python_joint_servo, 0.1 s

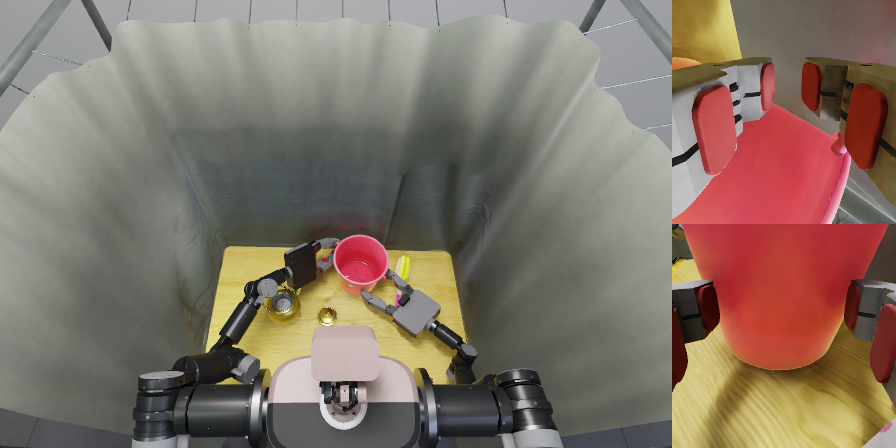R joints -98 107 -72 66 -96 55 -128, 506 -131 92, 70 69 -21, 70 -71 1, 106. L joints -111 -110 109 -60 -36 30 -66, 647 3 114, 61 -69 -39, 56 3 82, 32. Camera -108 10 1445, 55 0 -84, 0 -100 0
right.servo_j([-1.708, 1.872, -1.260, 1.146, -1.668, 0.957, -2.241])
right.gripper.move(0.106)
left.servo_j([-1.942, -1.919, 1.900, -1.049, -0.628, 0.523, -1.159])
left.gripper.move(0.032)

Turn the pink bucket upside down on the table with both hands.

right.servo_j([-1.709, 1.867, -1.259, 1.151, -1.670, 0.963, -2.234])
left.servo_j([-1.954, -1.912, 1.902, -1.031, -0.653, 0.518, -1.149])
